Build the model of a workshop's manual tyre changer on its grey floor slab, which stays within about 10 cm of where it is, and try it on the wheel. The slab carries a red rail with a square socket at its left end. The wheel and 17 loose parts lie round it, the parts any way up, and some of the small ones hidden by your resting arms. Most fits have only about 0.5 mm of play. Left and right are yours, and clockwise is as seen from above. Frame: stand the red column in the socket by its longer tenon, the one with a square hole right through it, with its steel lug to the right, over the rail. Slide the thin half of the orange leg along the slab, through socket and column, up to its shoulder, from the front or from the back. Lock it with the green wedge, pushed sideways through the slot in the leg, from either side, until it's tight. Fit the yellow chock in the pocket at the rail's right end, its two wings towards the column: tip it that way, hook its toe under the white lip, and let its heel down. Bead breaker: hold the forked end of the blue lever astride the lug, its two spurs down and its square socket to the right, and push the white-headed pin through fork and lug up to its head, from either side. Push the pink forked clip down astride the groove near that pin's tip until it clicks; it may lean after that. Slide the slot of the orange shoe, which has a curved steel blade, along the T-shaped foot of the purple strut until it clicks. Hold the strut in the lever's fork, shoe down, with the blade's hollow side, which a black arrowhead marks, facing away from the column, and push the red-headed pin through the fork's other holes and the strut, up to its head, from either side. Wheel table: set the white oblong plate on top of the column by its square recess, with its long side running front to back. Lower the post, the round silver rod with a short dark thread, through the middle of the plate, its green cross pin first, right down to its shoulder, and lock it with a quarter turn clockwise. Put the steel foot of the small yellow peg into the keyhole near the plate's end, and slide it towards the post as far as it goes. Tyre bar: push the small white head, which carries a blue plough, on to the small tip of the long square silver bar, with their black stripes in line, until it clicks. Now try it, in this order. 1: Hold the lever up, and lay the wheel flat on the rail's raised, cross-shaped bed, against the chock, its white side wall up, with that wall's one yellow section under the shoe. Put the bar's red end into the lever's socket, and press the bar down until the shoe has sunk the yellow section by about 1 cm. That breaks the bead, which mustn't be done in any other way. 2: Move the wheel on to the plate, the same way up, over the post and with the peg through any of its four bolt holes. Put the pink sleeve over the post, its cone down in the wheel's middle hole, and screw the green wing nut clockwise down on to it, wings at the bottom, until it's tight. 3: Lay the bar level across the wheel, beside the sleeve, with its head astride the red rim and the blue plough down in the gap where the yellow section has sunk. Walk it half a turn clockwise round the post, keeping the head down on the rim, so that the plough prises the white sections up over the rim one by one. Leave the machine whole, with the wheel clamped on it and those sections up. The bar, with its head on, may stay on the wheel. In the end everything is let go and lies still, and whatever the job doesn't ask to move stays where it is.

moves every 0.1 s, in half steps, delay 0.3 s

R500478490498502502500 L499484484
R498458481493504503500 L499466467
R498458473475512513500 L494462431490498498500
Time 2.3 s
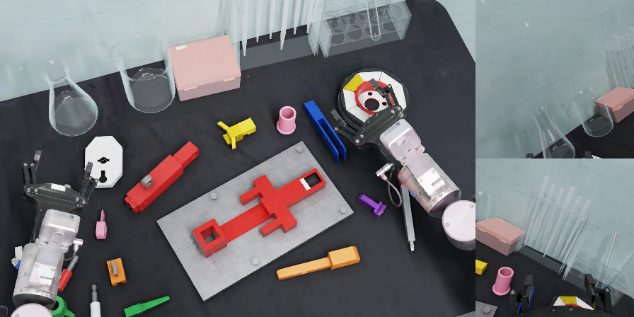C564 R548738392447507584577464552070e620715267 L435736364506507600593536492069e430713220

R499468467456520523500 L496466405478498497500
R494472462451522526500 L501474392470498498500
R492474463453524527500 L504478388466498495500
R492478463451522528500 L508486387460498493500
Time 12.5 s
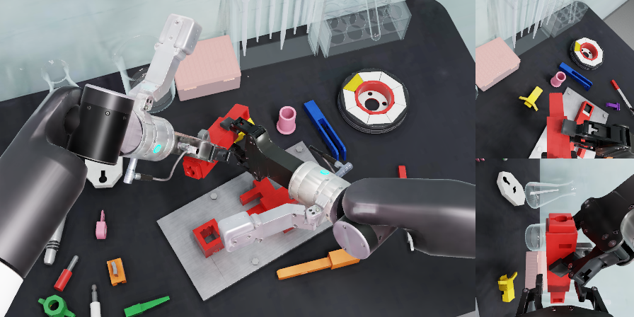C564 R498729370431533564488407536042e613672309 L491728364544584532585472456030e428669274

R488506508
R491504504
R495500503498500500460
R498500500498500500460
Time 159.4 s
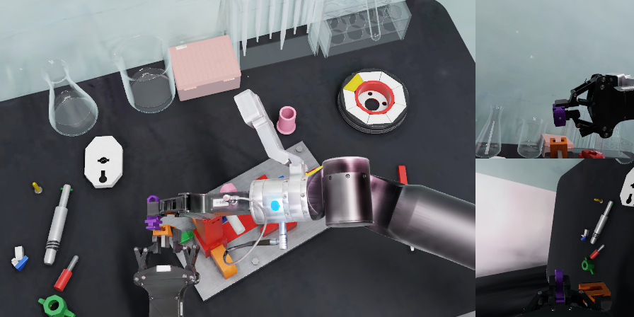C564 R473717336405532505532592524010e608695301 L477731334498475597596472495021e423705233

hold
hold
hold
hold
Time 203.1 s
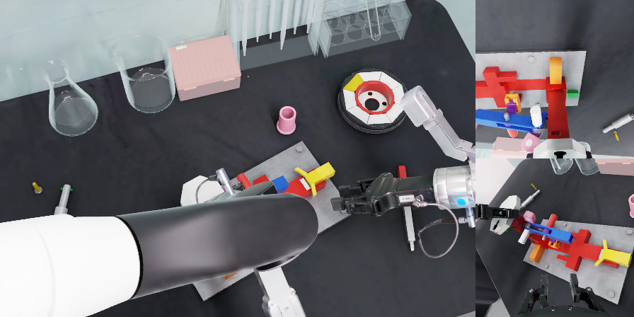C564 R539736348414549511541555573030e642681280 L490730343472586543415498448068e451629283

L487460493504498499500
L462466504510494500500e481464475
L420486521524482501460e474480480
L391504532538474502460
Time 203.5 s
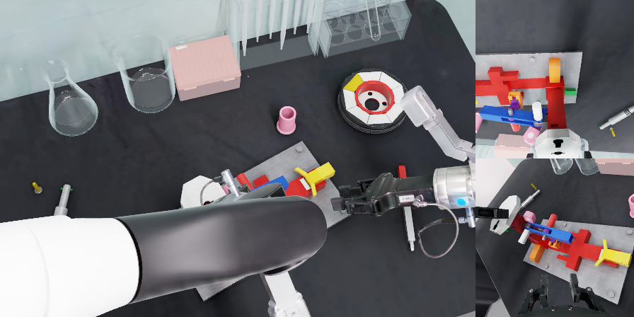C564 R539736348414549511541555573030e642681280 L490724340472586543415499448068e450626281

L378528527532472503460
L385542522524476503478
L386548526516482501490
L385552528508486500500e433566488
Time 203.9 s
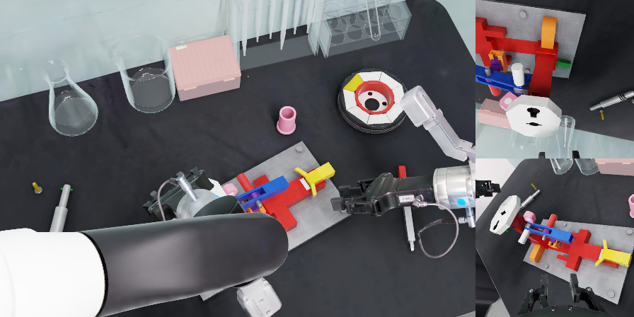C564 R539736348414549511541555573030e642681280 L474723346465575556422510438031e444624278

L385556528498490498500e425570478
L391566523487492493500
L396564529481498494500
L394566528475500494500e461560481
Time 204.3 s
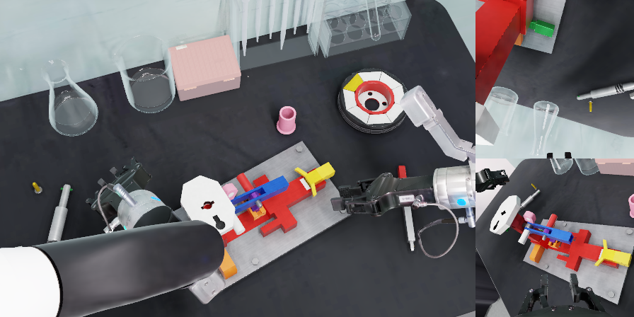C564 R539736348414549511541555573030e642681280 L452731353458568560429517432015e435633276

L398574527468502495500e473572492
L402584526466504495500
L431572524480502496500
L455560517492498498500
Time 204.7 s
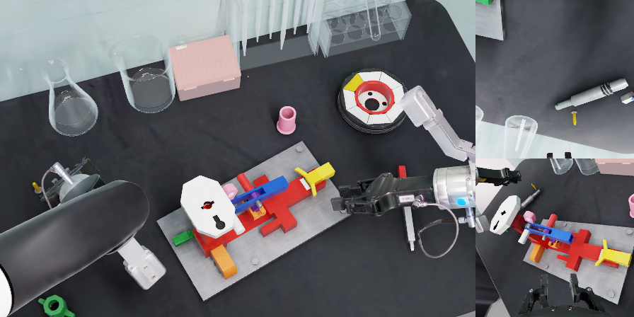C564 R539736348414549511541555573030e642681280 L429747360462581545428506431015e427646274

L484538507e503540503
L496514499e497522497
L502504498
hold
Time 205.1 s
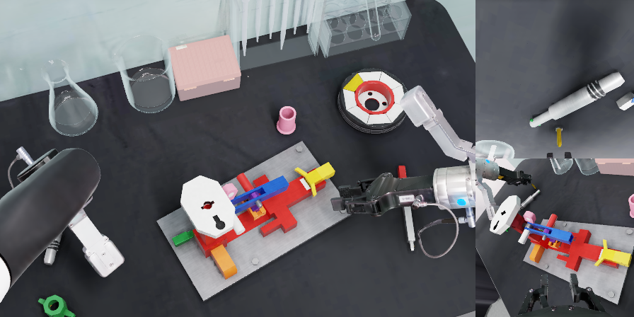C564 R539736348414549511541555573030e642681280 L418759364464585538427500432015e428655276

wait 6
L490518506
L483534515
L487534512
L494522507
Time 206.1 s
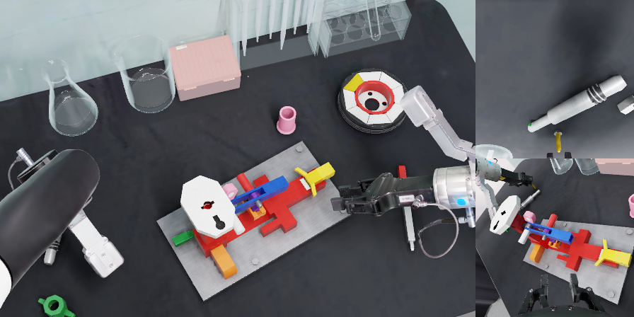C564 R539736348414549511541555573030e642681280 L418760364464585538428500431015e428658276

L496516507
L498514510e506524499
L501510506500502502485e500518498
L504506501500500500485
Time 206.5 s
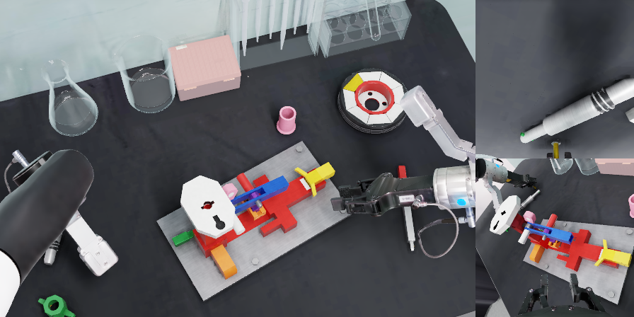C564 R539736348414549511541555573030e642681280 L415765366464586538428501431015e431663277

L502500500500500500494
L502500500500502500495
L502500500500502500495
L502500500500500500495
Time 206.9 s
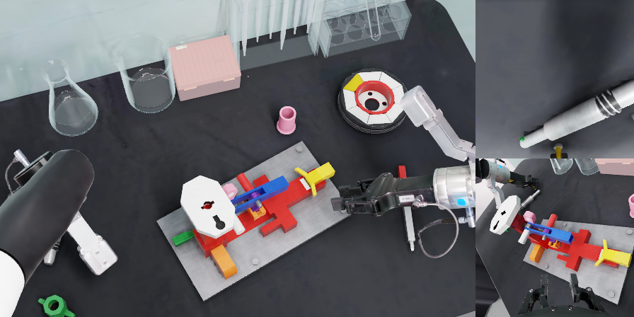C564 R539736348414549511541555573030e642681280 L415767367464585538427500431006e431665277

L502490500
L502480500
L500448502
L498422502
L499442506
L501476506
hold
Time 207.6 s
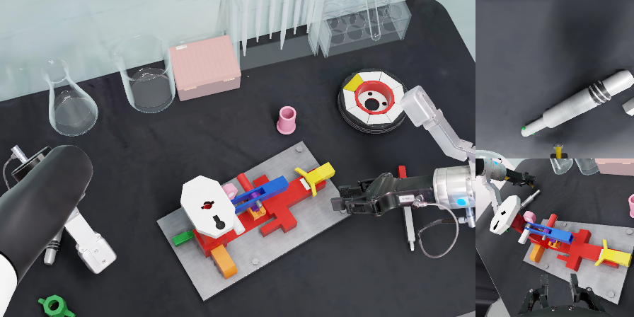C564 R539736348414549511541555573030e642681280 L415760366464586537427499431006e429662276

hold
hold
R487482501496514501477 L512482482
R475466501491528504477 L522464464
R448442493482532506487 L544448446500514500495
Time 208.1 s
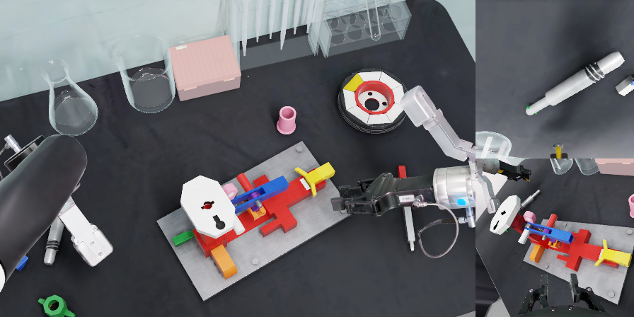C564 R539736348414549511541555573030e642681280 L415755367464585538427500431006e427657274

R426426492474536505500 L562440430500526500495
R402422489469526503500 L573440426500532500495
R392428489465516501500 L579440429500534498495
R382444495464506498500 L586444435500536498495e465474445
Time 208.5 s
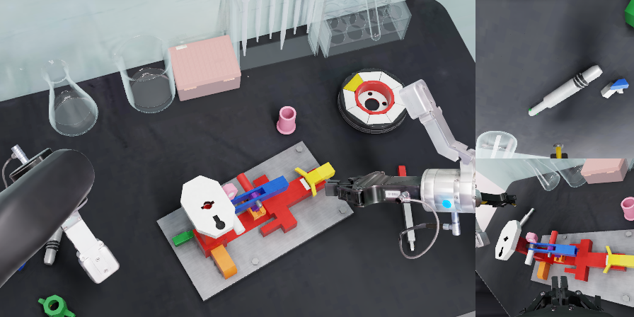C564 R530726350418550527556565551003e640683281 L424747356468586540421499438006e420650267

R374458495464496498500 L589444439500536500495e471482453
R376492498468486497500 L599446448498538500495
R380518498470480496500e365526567 L604446455500540500495
R416542500480484496500e396530535 L608450466500540500495
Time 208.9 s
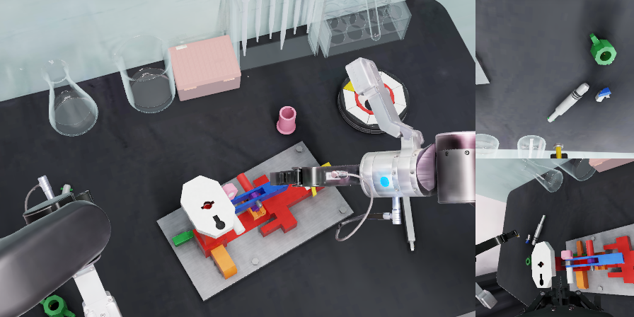C564 R508717348421559516561575527003e625690292 L441735342479586546408499460006e413642257

R445546500492490500500 L611454471500542500495
R481532504 L618458485500544500495
R494514499 L621462491500546500495
L623472506500548500495e533496544
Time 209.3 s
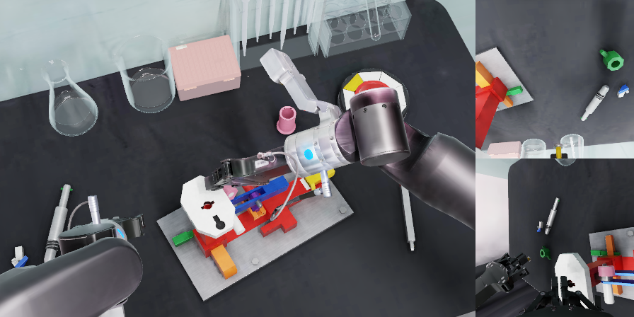C564 R490723348421562499560577524003e606694302 L463726333493587549401499488006e413637255

Re491516492 L623482518500548500495e540504554
Re490518492 L593510522498530498495
L562528524500516500495
L530524513498506500495
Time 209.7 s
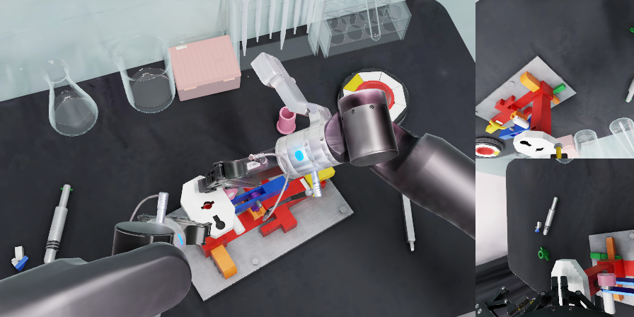C564 R489725348422562498560576524003e603696302 L488720334510587548403499522006e418635262

L511508504
hold
hold
hold
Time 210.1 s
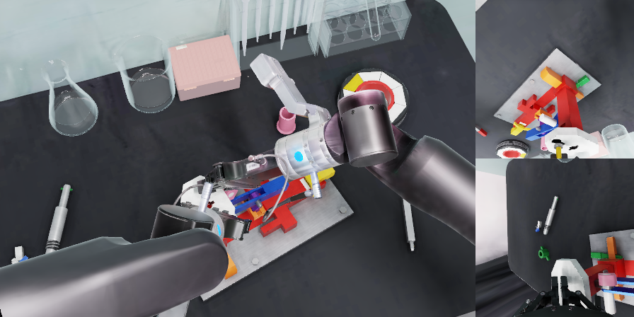C564 R489725347421562498560577523003e603697301 L495723337513587547404499529006e423637268

hold
R500504498
R500510500
R500512500
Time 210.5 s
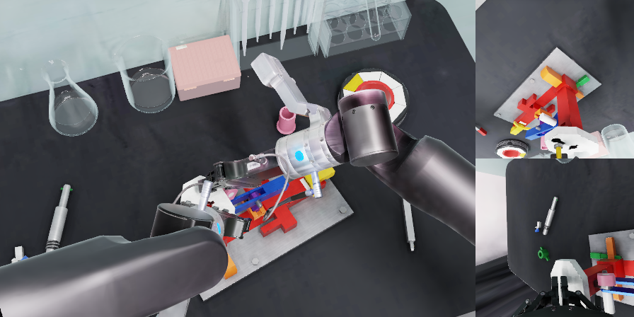C564 R489725347421562498560577523003e602698301 L495723337513587547404499529006e423637268

R500510498
R498508498
R498508498
R500510498
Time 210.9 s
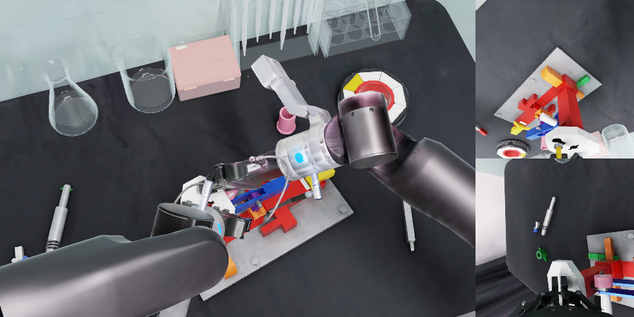C564 R489727348421562498560577523003e602698301 L495723337513587547404499529006e423637269

R502512500
R502510498498500498505
R502510498498500498505
R502510498498500498505
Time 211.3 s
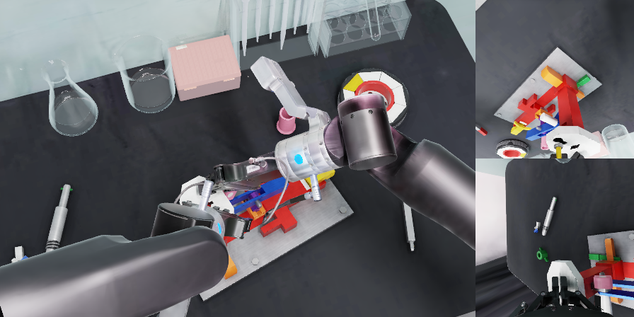C564 R489727348421561498559577523002e602698300 L495723337513587547404499529006e423637269

R502510498500500498505
R502510498500500498505
R502510498498500498505
R503510497498500498505
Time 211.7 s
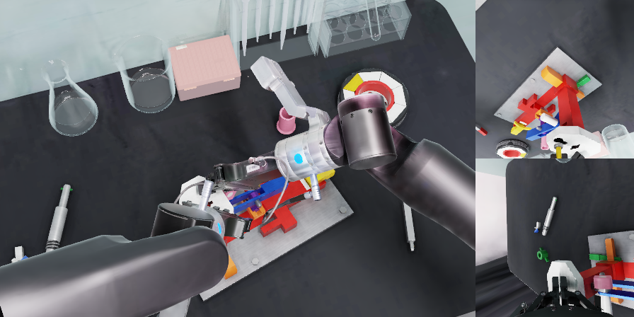C564 R489727348421561498559577523002e602699300 L495723337513587547404499529006e423637269

R502510498498500498505
R502510498500500498505
R502510498500500498505
R505510497498500498505
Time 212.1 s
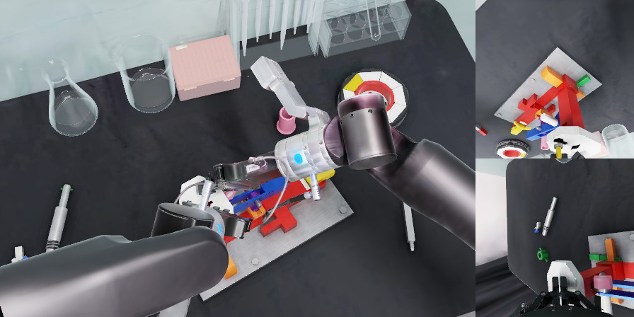C564 R489727348421561498559578523002e602699300 L495723337513587547404499529006e423637269

R505512497498500498505
R503512497498500498505
R502512498500500498505
R504512499501500496505 L498500502502500498495
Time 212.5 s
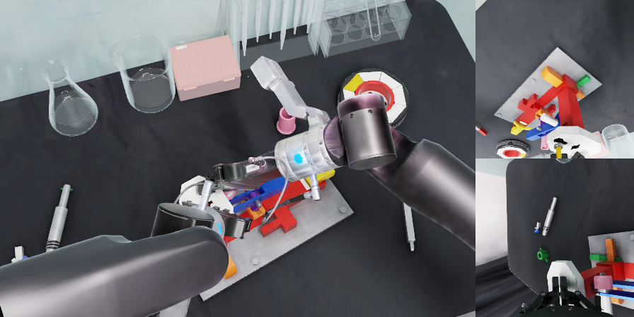C564 R488727348421561498559578523002e602699300 L495723337513587547404499529006e423637269

R505512497499500496505 L498500502503500497495
R505512497498500498505 L496504501
R504512499498500498505 L498506500
R504512499498500498505 L498508500
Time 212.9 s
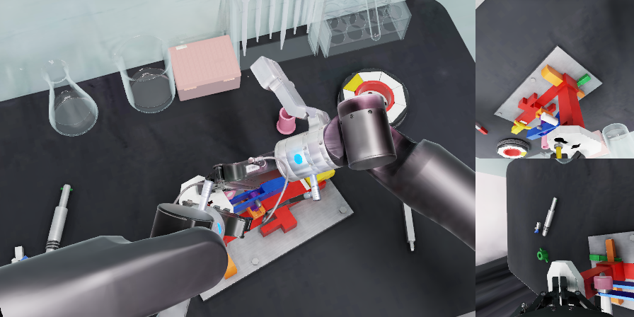C564 R489727348421561498559577523002e602699300 L495723337515587548404500529006e423637268

R504512499499500496505 L498506502
R504512499501500496505 L498506500
R502510498500500498505 L498506502
R502512498498500498505 L498506502
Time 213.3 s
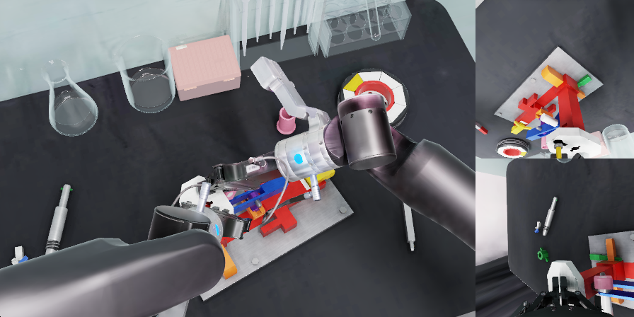C564 R489727348421561498559578523002e602699300 L495724337515587548404500529006e423638268

R504512499498500498505 L500506502
R504512499498500498505 L500504502
R505512497501500496505 L500506502
R504510499501500496505 L498506502
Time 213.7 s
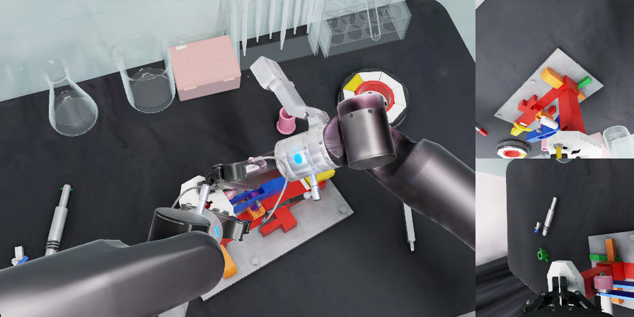C564 R488727348421561498559578523002e602699300 L495725337515587548404501529006e423638268

R504510499498500498505 L498506500
R504512499498500498505 L498506502
R504512499500500498505 L500506502
R504512499500500498505 L500506502
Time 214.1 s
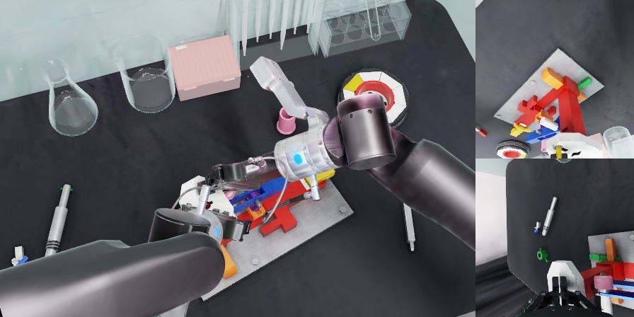C564 R488727348421561498559577523002e602699300 L495726337515587548404501529006e423639269

R505512497499500496505 L498506500
R505512497499500496505 L498504500
R504512499500500498505
R504512499500500498505
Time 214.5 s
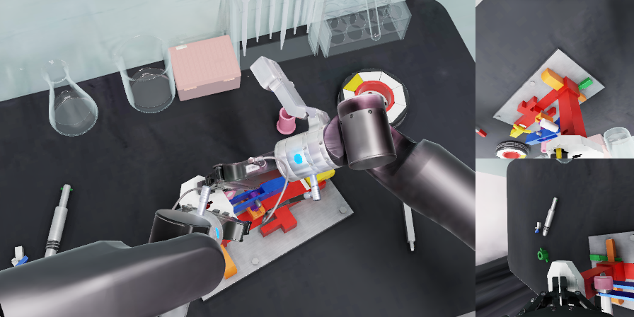C564 R488727348420561498559578523002e602699300 L495727337515587548404501529006e423639269

R505512497499500496505
R505512497499500496505
R504512499498500498505
R502512498500500498505
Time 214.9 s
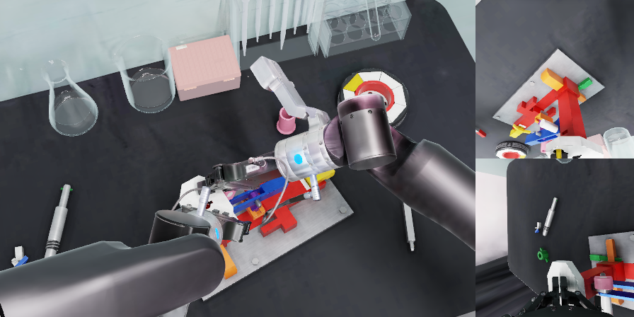C564 R488727347421561498559578523002e602699300 L495727337515587548404500529006e423639269

R504512499500502498505
R504512499499502496505
R504512499499500496505
R504512499501500496505
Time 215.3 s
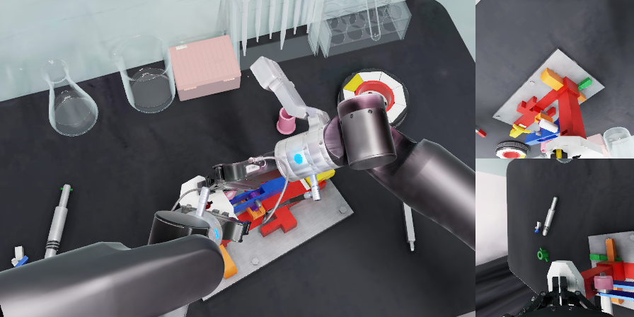C564 R488727348420561499559578523002e602699300 L495727337515586548404500529006e423639269

R504512499500500498505
R504512499498500498505
R504514499498500498505
R504514499499500496505
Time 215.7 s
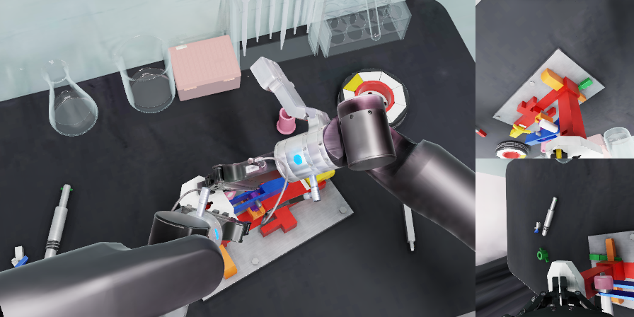C564 R488727347421561499559577523002e602699300 L495727337515586548404501529006e423639269

R504512499499500496505
R504512499499500496505
R504512499500500498505 L500500500502500500495
R504512499500500498505
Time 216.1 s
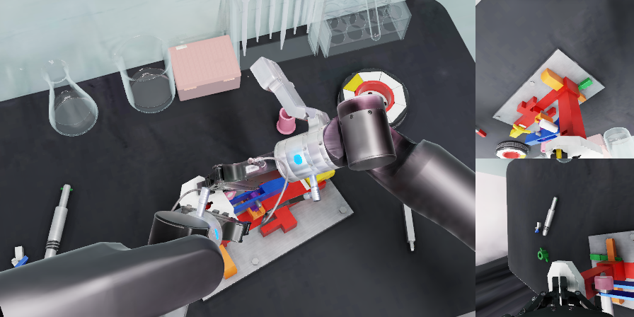C564 R488727347421561498559578523002e602699300 L495727337515586548404501529006e423639269

R504514499498500498505 L500500502
R504514499499500496505 L497500503
R506514499499500496505 L497500505
R504512499499500496505 L500500500
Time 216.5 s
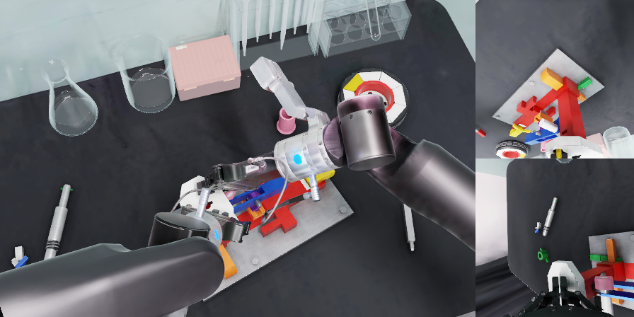C564 R488727348420561498559578523002e602699300 L495727337515586549404500529006e423639269

R504512499498500498505
R504512499500500498505
R506512499501500496505
R506512499499500496505
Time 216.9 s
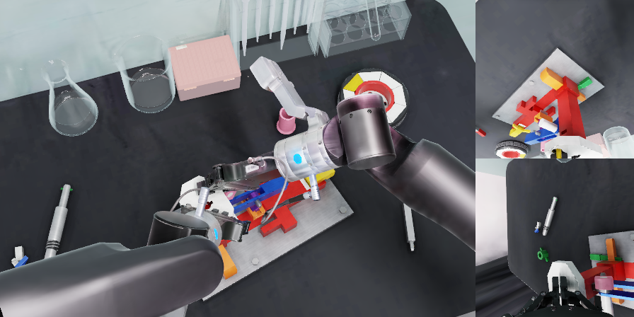C564 R488727347421561498559578523002e602699300 L495727337515586549404500529006e423639269

R506512499498502498505
R504512499500502498505
R504514499501500496505
R506514499499500496505
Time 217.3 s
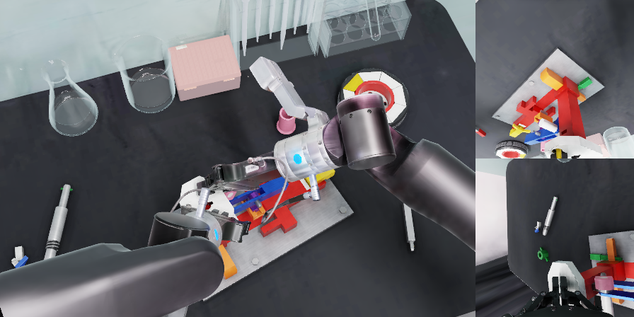C564 R488727347421561498559578523002e602699300 L495727337515586549404500529006e423639269

R506514499499500496505
R504512499499500496505
R504512499501500496505
R504514499500500498505
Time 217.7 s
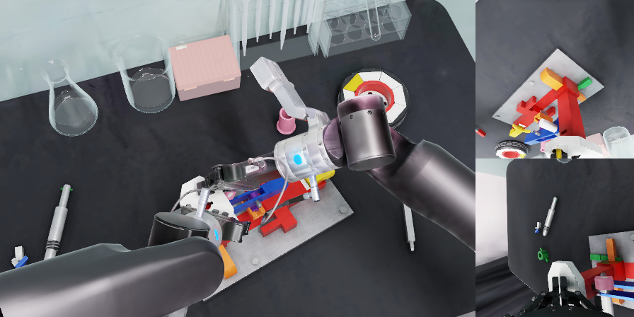C564 R488727347421561498559578523002e602699300 L495727337515586549404500529006e423639269

R506514499498500498505
R506514499498500498505
R506514499499500496505
R506512499499500496505
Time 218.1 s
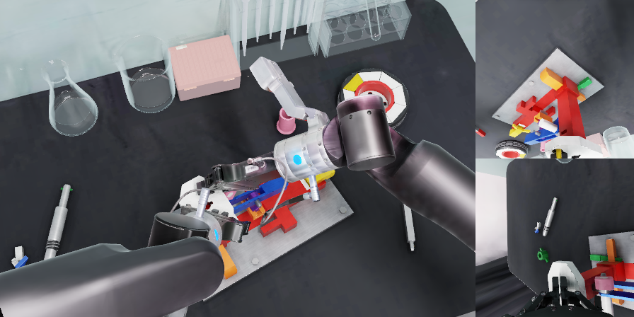C564 R488727347420561498559578523002e602699300 L495727337515586549404500529006e423639269

R506512499499500496505
R504514499501500496505 L502500500
R504514499501500496505
R504514499500500498505 L502502500
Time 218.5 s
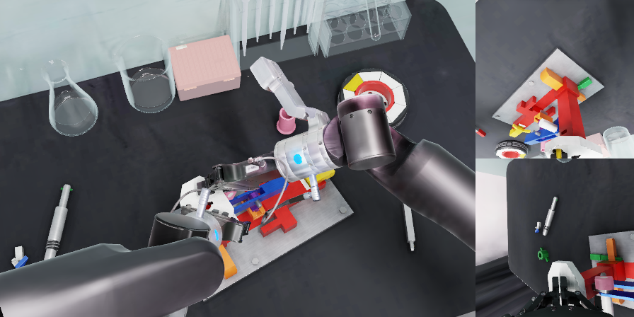C564 R488727347421561498559578523002e602699300 L495727337515586549404500529006e423639269

R504514499498500498505
R506514499499500496505 L500500500
R506512499499500496505
R506512499499500496505
